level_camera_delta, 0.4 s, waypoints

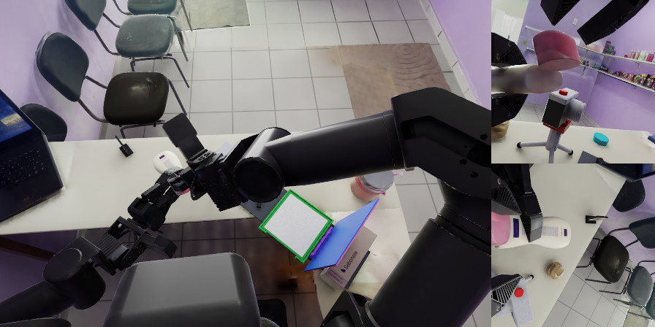R -138 655 313, -37 80 47, 78 0 62, 73. L -179 734 333, 50 11 86, 22 94 -25, 29. Camera 919, 0 89 45, 100 0 0

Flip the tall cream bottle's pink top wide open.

R502494494500500499501 L498500494500499500471
